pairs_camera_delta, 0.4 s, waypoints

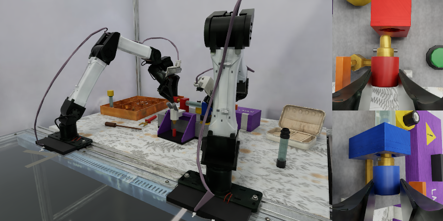R 209 -10 933, -35 19 92, 48 -81 35, 28. L 41 -54 1082, 63 72 -28, -64 29 -71, 28. Camera 350, -1 -97 -26

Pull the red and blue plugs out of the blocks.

R: position x=+0 y=-1 z=+0 rotation rx=+0.2 ry=+0.0 rz=-0.1 grip=-28 | L: position x=+10 y=+8 z=-15 rotation rx=-4.9 ry=+1.0 rz=+0.3 grip=-28
